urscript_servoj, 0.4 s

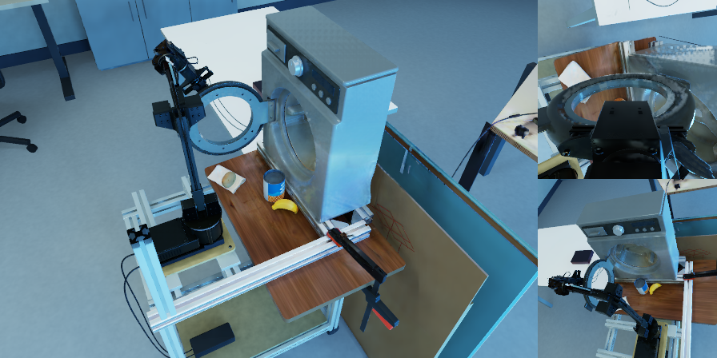R joints 82 4 -6 -30 94 -1, 123 290 312, 52 -10 -85, 84 -13 53, 0. Camera -124 -689 934, 29 65 -70, 91 -42 -1
servoj([1.4375, 0.0621, -0.0990, -0.5302, 1.6410, -0.0156])
rq_move(255)

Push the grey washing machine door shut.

servoj([1.4566, -0.2108, 0.2141, -0.5747, 1.5806, -0.0080])
